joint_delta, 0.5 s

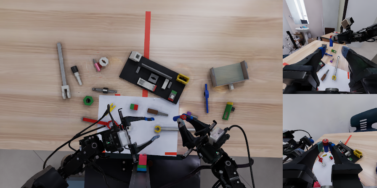R joints -36 42 -8 105 43 32 24, 224 -101 244, 73 68 6, 63 -64 -44, 15. L joints 5 -44 42 106 -18 -25 -27, 191 -21 247, 33 -94 8, -94 -33 0, 45. Camera 222 20 1209, 7 0 -100, 4 -100 0

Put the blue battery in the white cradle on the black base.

R505574452529541501540485 L494495510500498504498499
